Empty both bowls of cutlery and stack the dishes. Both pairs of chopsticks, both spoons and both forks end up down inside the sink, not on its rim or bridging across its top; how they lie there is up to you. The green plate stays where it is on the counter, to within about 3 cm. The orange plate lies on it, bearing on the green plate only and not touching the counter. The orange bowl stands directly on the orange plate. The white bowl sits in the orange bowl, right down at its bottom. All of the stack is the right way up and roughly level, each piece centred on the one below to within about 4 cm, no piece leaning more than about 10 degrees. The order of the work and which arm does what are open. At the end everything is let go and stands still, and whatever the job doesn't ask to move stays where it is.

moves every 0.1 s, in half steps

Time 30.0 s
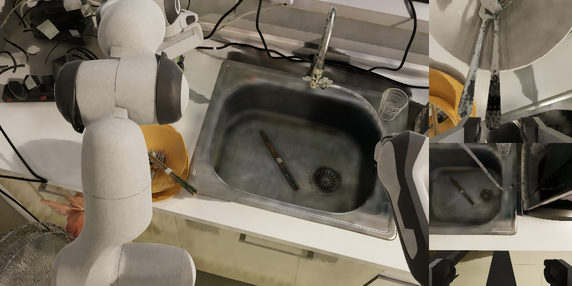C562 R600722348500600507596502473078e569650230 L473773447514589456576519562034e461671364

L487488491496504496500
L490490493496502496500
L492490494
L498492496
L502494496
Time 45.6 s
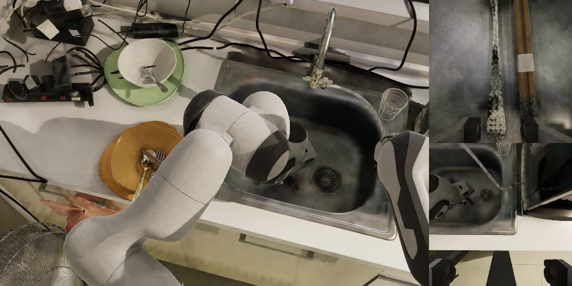C562 R600722348500600507596502473078e569650230 L551851402500600499593500536034e509703361

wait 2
L486454493
L469412488
L453372483
L438340474
L444368471
L438366466
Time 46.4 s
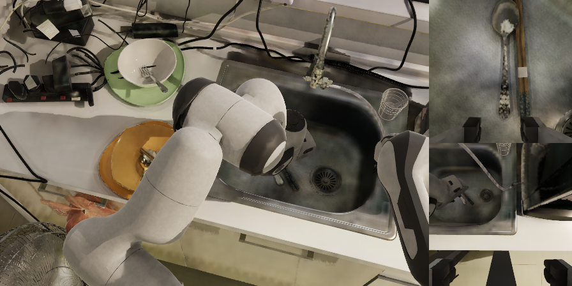C562 R600722348500600507596502473078e569650230 L547833402500600501593500538034e504688358

L434366464494502498500
L430358462492502496500
L428348464490500495500
L426340464488500493500
L426336464487498491500
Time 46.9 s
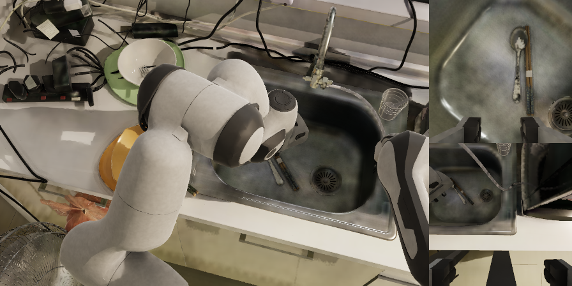C562 R600722348500600507596502473078e569650230 L537810401500600497592501539034e492668351

L426338464485496489500
L428340464485496489500
L420350473483494489500
L415358481483494489500
L402376498483494487500
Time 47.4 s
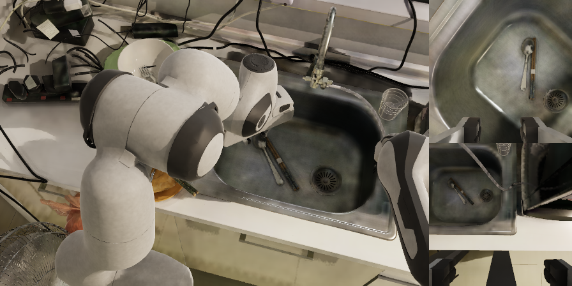C562 R600722348500600507596502473078e569650230 L524782401504599487590502544034e476651337

L394392510483494485500
L399424520485494485500
L407450526487494485500
L420468531487496485500
L455484521491498487500
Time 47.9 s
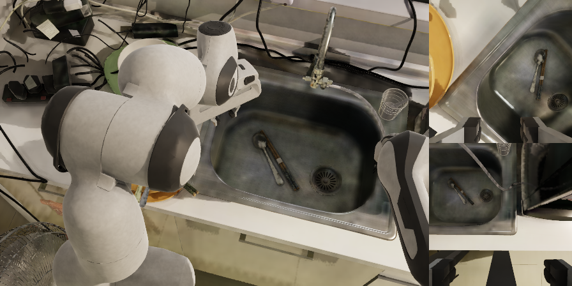C562 R600722348500600507596502473078e569650230 L505769407509598480588502548034e467646330

L460490528491498487500
L458496535491498487500
L449500545489498485500
L462504538491498485500
L459510545491498485506
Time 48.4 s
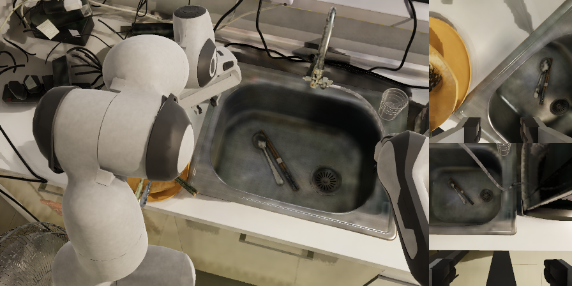C562 R600722348500600507596502473078e569650230 L493767414511597476586503551034e465647332

L457512549489498483506
L449512555489498483505
L465510544491498483500
L461510548491498483500
L459510551491498483500
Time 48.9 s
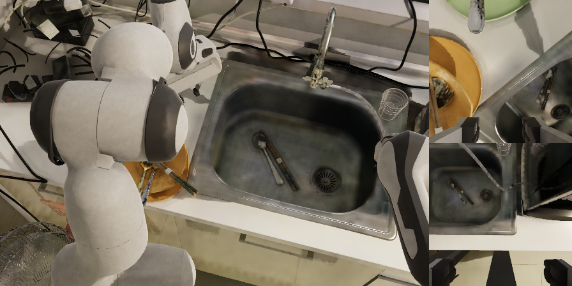C562 R600722348500600507596502473078e569650230 L482767422514595471585504553037e462650339

L451510557491498483500
L465510546493498482500
L463512548493498482506
L461514550493498482506
L459512555493500482500
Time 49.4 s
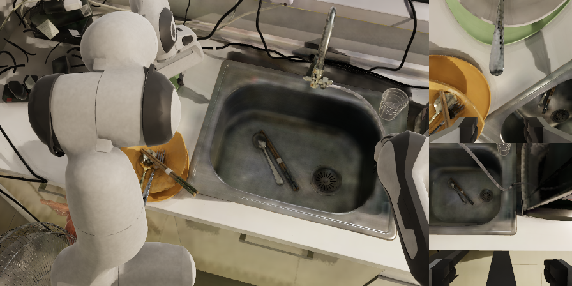C562 R600722348500600507596502473078e569650230 L471768430517593467583505555040e459654346

L465512550493500482500
L475522544495500482500
L486530535497500484500
L494532528497502484500
L497530524497502484500
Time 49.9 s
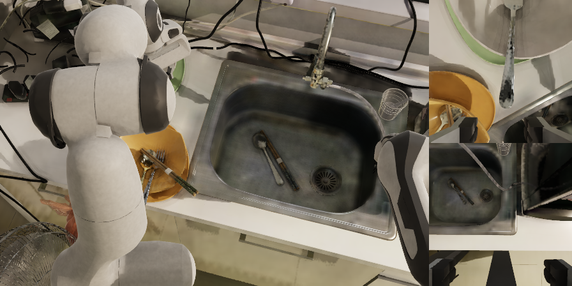C562 R600722348500600507596502473078e569650230 L464771436519592464582505557040e457659352

L499524522499502484500
L499520520499502484500
L501516518501502486500
L501516516501502486500
L501516516501502486500
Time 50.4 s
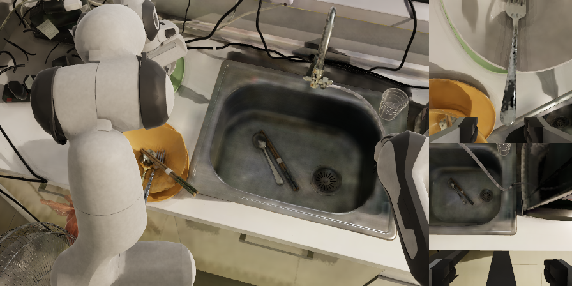C562 R600722348500600507596502473078e569650230 L462774438519591463582506557040e456662356

L503514514501502484500
L507512512501502484500
L509508510501502486500
L512506507501502486500
L514504507501502486500
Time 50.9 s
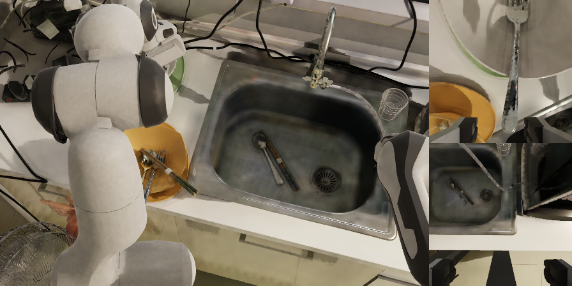C562 R600722348500600507596502473078e569650230 L461775439519591463582506557040e455663357

L514504505501502486500
L512504505501502486500
L512504505501502486500
L512504505501502486500
L512506505501502486500
L512506505501502486500
L512506505501502486500
L512506507503502486500
L512506507503502486500
L510504505501502488500
L510504505501502488500
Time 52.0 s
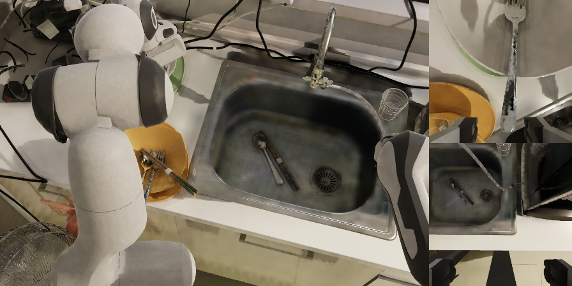C562 R600722348500600507596502473078e569650230 L461775439520591463582505557040e455663357

L510504505501500488500
L510502505501500488500
L510502505501500490500
L510502503501502490500
L510502503501502490500
L510504503501502490500
L510504503501500490500
L510504503501500490500
L510502503501500490500
L514508501501506490500
L516512499501510490500
L520518497501512490500
L522522495501512490500
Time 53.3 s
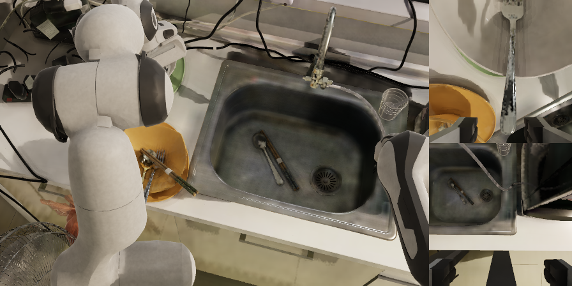C562 R600722348500600507596502473078e569650230 L462776439521590462584503554040e455664358

L520524493502510492500
L520526493502506494500
L517530491504506494500
L517534489504504494500
L517534489506504494500
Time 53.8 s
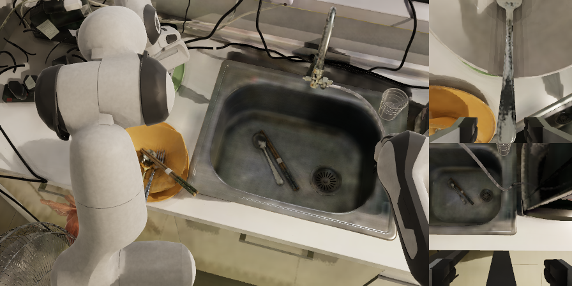C562 R600722348500600507596502473078e569650230 L463780438521589460585504552040e456665359

L517532487506504494500
L517526489506504494500
L515518489506502494500
L513512491506502494500
L514510493506502494500
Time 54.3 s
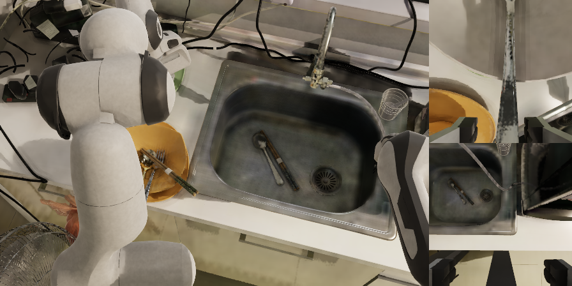C562 R600722348500600507596502473078e569650230 L464783437520589460585504552040e456666360

L514508493506502494495
L514508493506502494495
L514508493506502494495
L514508493506502494491
L514508493506502494495
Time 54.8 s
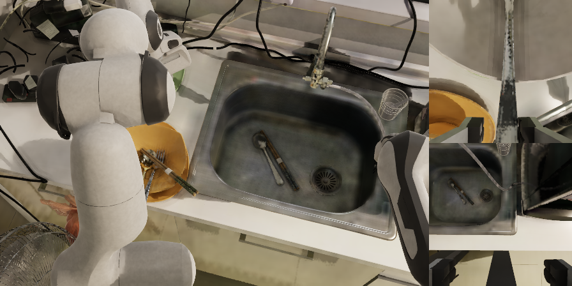C562 R600722348500600507596502473078e569650230 L464783437521590461586503551024e456666360

L512506493504502494491
L510502493504500496491
L504498498502500498491
L502494498502498498492
L502494498502498498495
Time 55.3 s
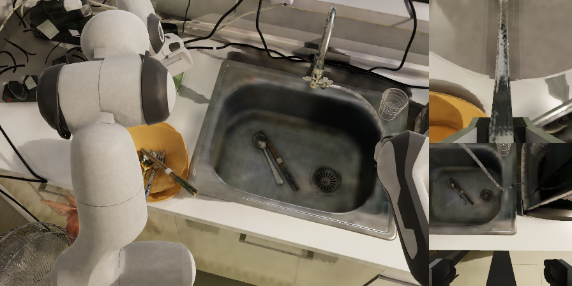C562 R600722348500600507596502473078e569650230 L465785436521590461586501551017e456666360

L502494498502498498495
L510456493514506505506
L515420487529512512500
L523384479539516518500
L522358467544520525500
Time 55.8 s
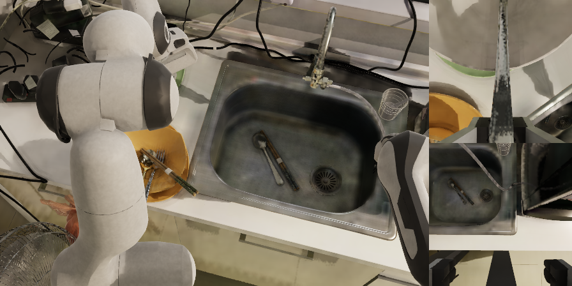C562 R600722348500600507596502473078e569650230 L468778438517595473588498547017e458661354

L510384463531516522500
L500422464519508515500
L488464473507504512500
L481494485503500510500
L482504493500500508500
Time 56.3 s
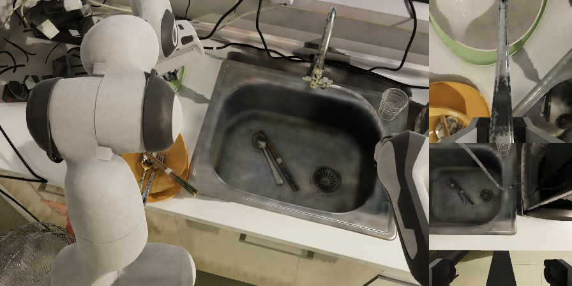C562 R600722348500600507596502473078e569650230 L471765434511598482591497542017e460651341

L484502497500500508500
L486498501500500508500
L488498503500500508500
L488496503500500508500
L488496503500500508500
L488496503500500508500
L488496503500500508500
L488496503500500508500
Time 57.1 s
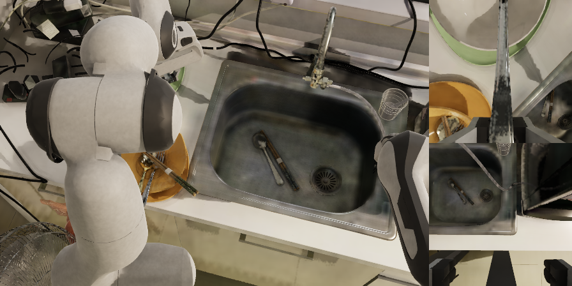C562 R600722348500600507596502473078e569650230 L470766433510598482591498542017e460651341

L490496503500500506500
L494496502
L498496502
L498496502
L500496502
L500496502
L500496502
L500496502
L500496502
L500496502
L500496502
L500496502
L525500486502502502500
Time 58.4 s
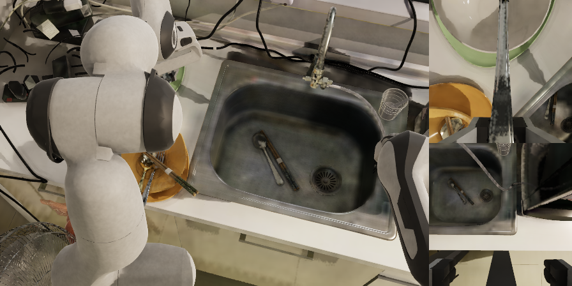C562 R600722348500600507596502473078e569650230 L469766433508598482591500542017e460651341

L550506469
L571510454504504502500
L561510452
L563510444504504500500
L561510440506504500500
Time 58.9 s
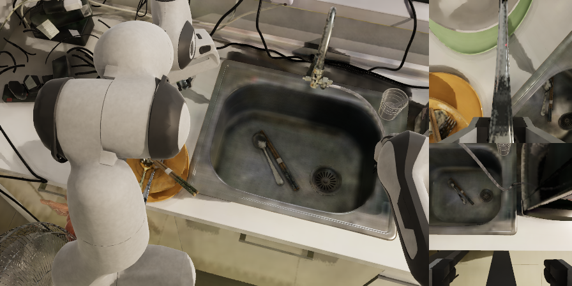C562 R600722348500600507596502473078e569650230 L481767429507598484592500540017e463650339

L566512436506504502500
L551508445
L557508443
L559508442504502500500
L566510438506502502500
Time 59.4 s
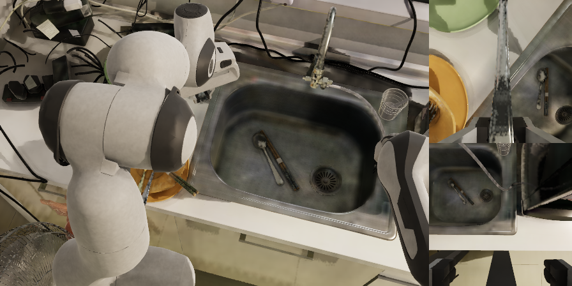C562 R600722348500600507596502473078e569650230 L493769421506599486592500538017e466649335

L551510447
L555510445504504502500
L557510445
L565510440504504502500
L549508451
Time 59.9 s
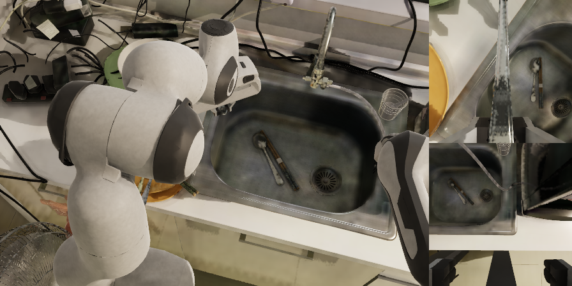C562 R600722348500600507596502473078e569650230 L506772413504599488593500536017e469648333

L551512449504504502500
L553514449
L561520444506504502500
L547516453
L549526455
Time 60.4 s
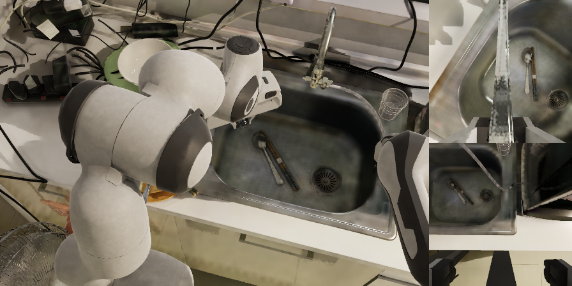C562 R600722348500600507596502473078e569650230 L518774405503600491594500534017e472648331

L550536457504502502500
L558548456504504502500
L546546465
L546564471502504500500
L543578479502502500500
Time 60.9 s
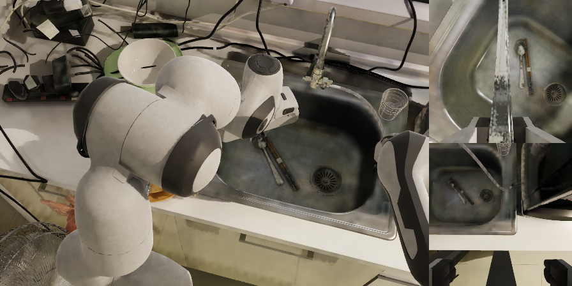C562 R600722348500600507596502473078e569650230 L528779399502600495595500531017e476649332

L545590481504502502500
L535578486
L532584492500502500500
L526588502500502500500
L527598510502504502500
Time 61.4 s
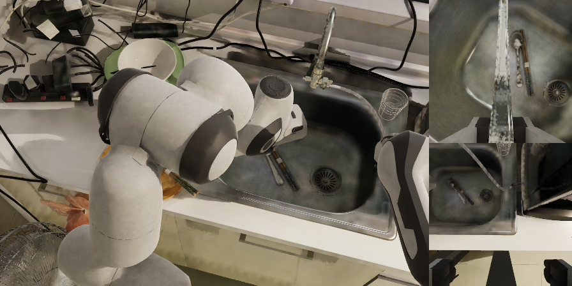C562 R600722348500600507596502473078e569650230 L534792395501600497596499529017e483655340

L523584513
L523592513
L525596515500500500500
L525606517502500500500
L519588515
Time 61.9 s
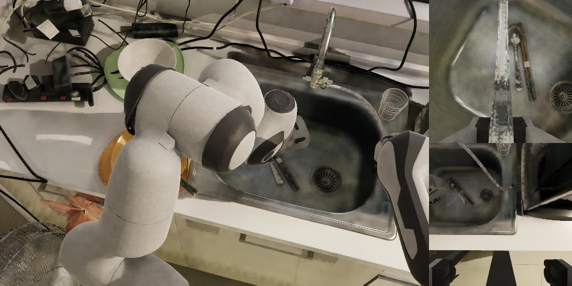C562 R600722348500600507596502473078e569650230 L537806396501600499596500527017e490664348

L517594517500500502500
L515598519
L515606523502500502500
L513588519
L511596521
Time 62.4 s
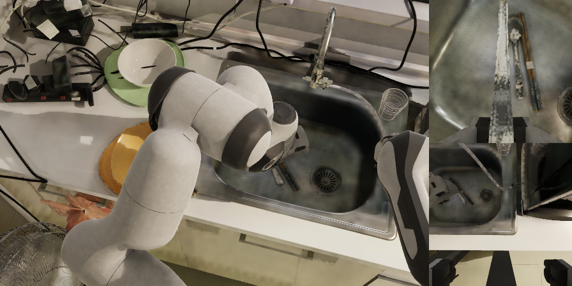C562 R600722348500600507596502473078e569650230 L539820398500600500597500526017e497675354

L509600523
L508608528
L505590524
L505590524
L505584522
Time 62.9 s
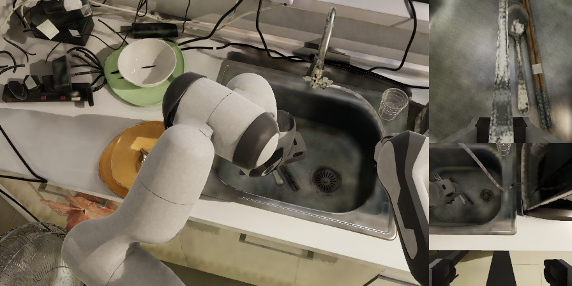C562 R600722348500600507596502473078e569650230 L540834401499600500596501527017e502687359

L505580522
L503574520
L503566516
L503558514
L503546512
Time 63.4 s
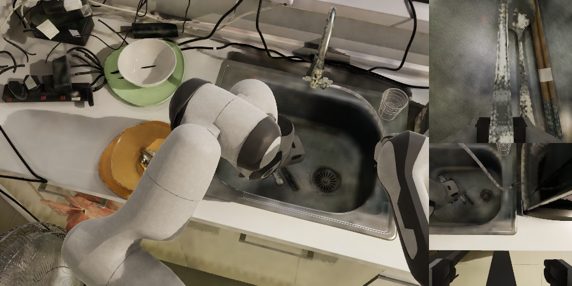C562 R600722348500600507596502473078e569650230 L540843403499600500596501527017e504695362

L503540510
L503536510
L504536508
L504538508
L504540508
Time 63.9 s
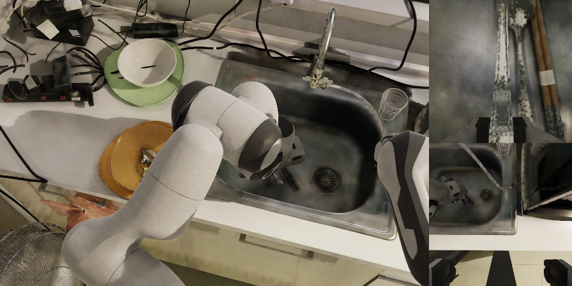C562 R600722348500600507596502473078e569650230 L541846404499600500596501527017e505698363

L502536506500502498517
L500530506500502498517
L498526504500502498512
L498522504
L496520504
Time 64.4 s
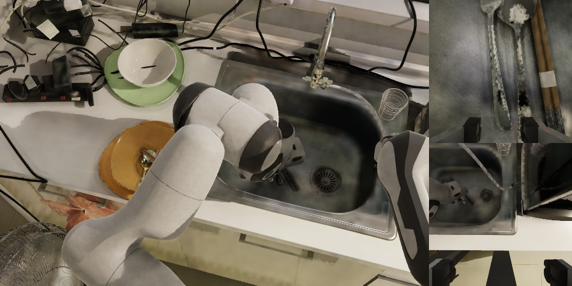C562 R600722348500600507596502473078e569650230 L542848404500600500596500527034e505700363

L496520504
L496520502
L496522502
L496522502
L496522502
L496522502
L496520502
L496520502
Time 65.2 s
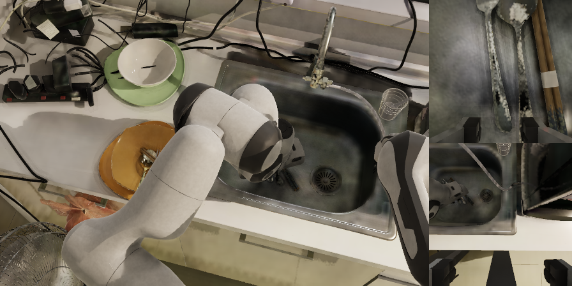C562 R600722348500600507596502473078e569650230 L542849404500600500597500526034e505701364

L498514502
L498510504
L500506504
L500504504
L498504504
L498504502
L498504502
L498504502
L498504502
L498504502
L498504502
L498504500
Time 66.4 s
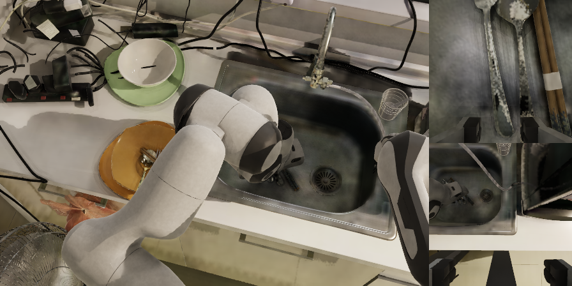C562 R600722348500600507596502473078e569650230 L542850404500600500597500526034e505702364

hold
hold
hold
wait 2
L499452490
L495406480
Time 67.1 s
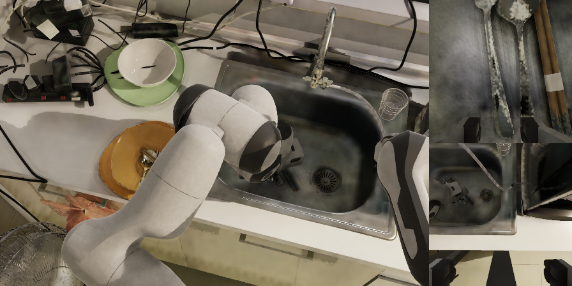C562 R600722348500600507596502473078e569650230 L542850405500600500597500526034e505701364

L486360471
L476324459
L471352458
L461348452492496504500
L457348448490492505500
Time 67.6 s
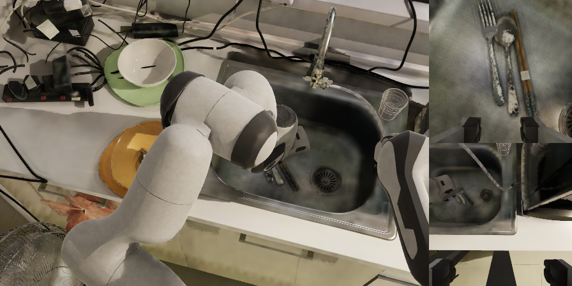C562 R600722348500600507596502473078e569650230 L542830404502600502597497525034e501684359

L451338451488488503500
L455374457490488501500
L451366457490486501500
L445362455488482499500
L439348454486478497500
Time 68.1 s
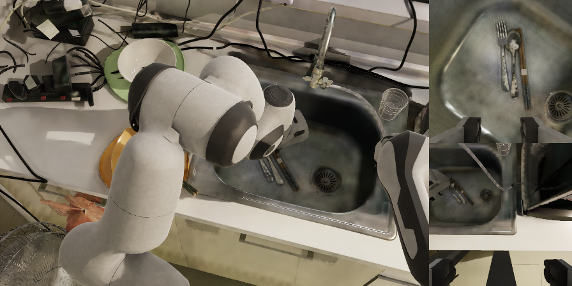C562 R600722348500600507596502473078e569650230 L538805401503600498594498533034e489665349

L419344447484474495500
L427382450488482497500
L412390441488480499500
L410416433488480499500
L406428428486480497500
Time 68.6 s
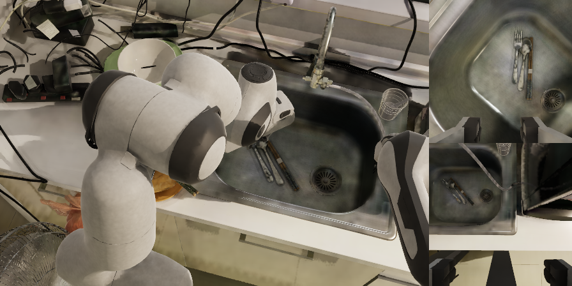C562 R600722348500600507596502473078e569650230 L526785398507599492589497545034e477651336

L403436426488480497500
L422450435490484497500
L422456435492486496505
L420462431490486497505
L410464427490484497500
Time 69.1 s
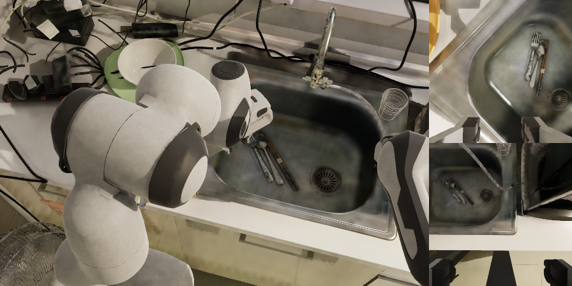C562 R600722348500600507596502473078e569650230 L512779392510599488585498553036e470645325

L424468436492486496500
L420468435492486496505
L416468433492484494505
L410468427490482495500
L424470436492486494500
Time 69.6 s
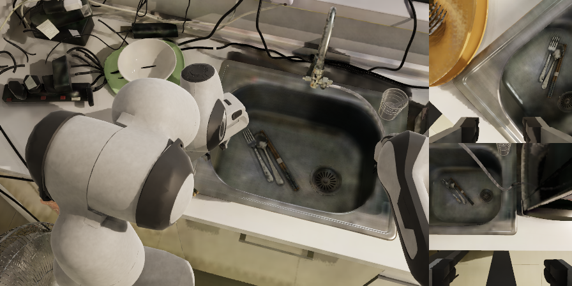C562 R600722348500600507596502473078e569650230 L498775386512598485580500560038e465642315

L424472432492486494505
L426474432492484492505
L426476430492484492500
L432478434494484492500
L448492437494488492500
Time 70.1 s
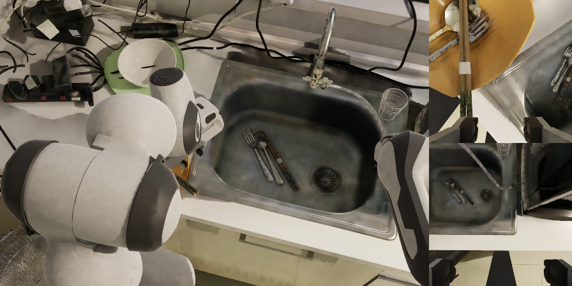C562 R600722348500600507596502473078e569650230 L485773380514597482576501566040e462640307

L466504440496490492500
L479512443496492492500
L485516451496492492500
L487514457498492494500
L488512463500494494500
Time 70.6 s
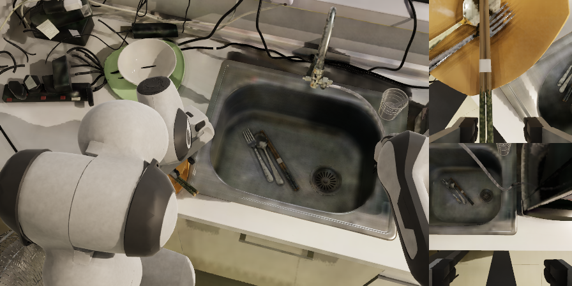C562 R600722348500600507596502473078e569650230 L481775375516597480574502568040e460640304

L488512465500494494500
L488514467500494494500
L488514467500492494500
L492512468498494496500
L494510472498494496500
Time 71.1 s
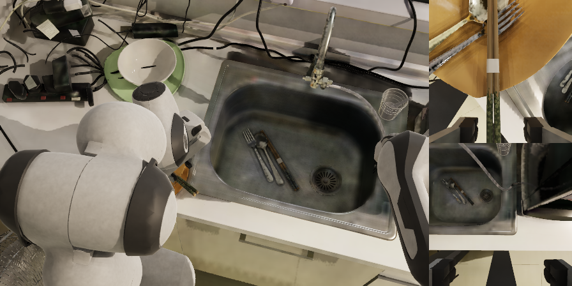C562 R600722348500600507596502473078e569650230 L479777373517597480573501569040e460640304

L497506476498496496500
L497506478500496496500
L497506478500496496500
L497506478500496496500
L499506476498496496500
